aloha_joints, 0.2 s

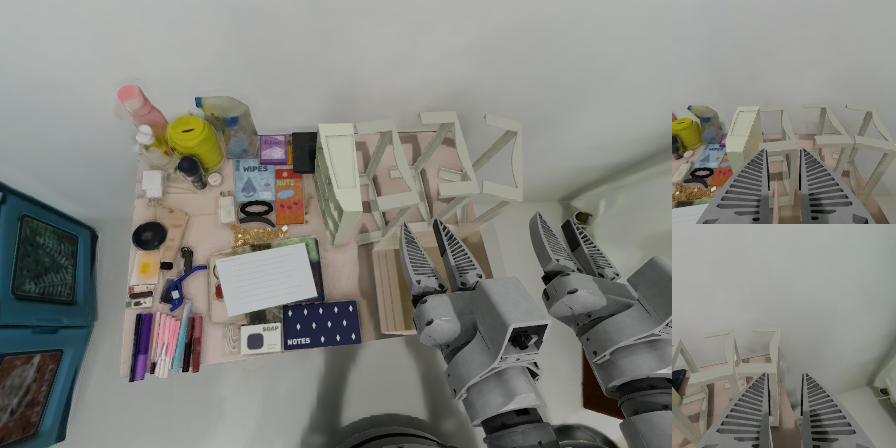R joints -12 15 -11 -88 21 -60 -51, 799 -129 267, 85 -24 -47, -27 -96 0, 42. L joints 14 -7 15 -95 -26 64 39, 799 82 267, 90 3 -44, 4 -100 0, 42. Base. Camera 674 257 677, 32 -11 -94, -7 -99 10
[0.250, -0.118, 0.261, -1.658, -0.452, 1.118, 0.673, 0.35, -0.209, 0.265, -0.183, -1.540, 0.364, -1.052, -0.887, 0.35, 0.000, 0.000, 0.000]

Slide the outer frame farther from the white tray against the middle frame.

[0.250, -0.118, 0.261, -1.658, -0.452, 1.118, 0.673, 0.35, -0.209, 0.265, -0.183, -1.540, 0.364, -1.052, -0.887, 0.35, 0.010, 0.000, 0.000]
